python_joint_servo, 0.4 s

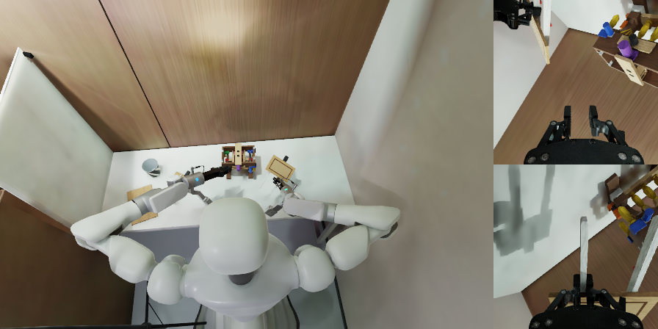R joints 109 66 -128 -132 -39 29 48, 458 -204 153, 77 8 -63, 34 78 52, 7. L joints -116 57 127 -113 49 -8 4, 478 42 270, 48 -80 -36, 59 60 -54, 22. Camera -136 -29 1298, 52 -2 -85, -7 -100 -3
right.servo_j([1.906, 1.145, -2.242, -2.297, -0.675, 0.506, 0.830])
right.gripper.move(0.007)
left.servo_j([-2.033, 0.991, 2.219, -1.970, 0.861, -0.145, 0.076])
left.gripper.move(0.022)

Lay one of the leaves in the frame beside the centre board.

right.servo_j([1.817, 1.087, -2.218, -2.237, -0.885, 0.400, 0.662])
right.gripper.move(0.000)
left.servo_j([-2.032, 0.991, 2.218, -1.970, 0.861, -0.145, 0.075])
left.gripper.move(0.023)
